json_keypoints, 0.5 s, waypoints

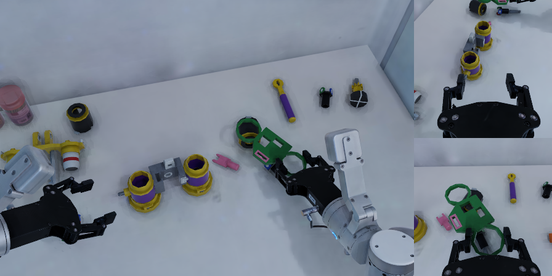R 540 -239 74, 90 13 -40, 13 -99 -5, 48. L 497 106 159, 37 -77 -52, -90 -43 1, 60. Camera 205 -3 744, 53 -12 -84, -21 -98 0
{"right": {"points": [431.5, -255.4, 122.1, 535.8, -205.9, 75.1, 544.3, -273.0, 72.0]}, "left": {"points": [452.7, 198.8, 220.9, 460.5, 88.7, 159.2, 532.6, 123.4, 158.3]}}

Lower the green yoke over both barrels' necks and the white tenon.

{"right": {"points": [475.7, -216.1, 156.6, 553.1, -136.2, 109.9, 568.6, -154.7, 110.3]}, "left": {"points": [447.2, 198.3, 223.4, 454.1, 88.1, 161.3, 526.8, 123.2, 159.8]}}
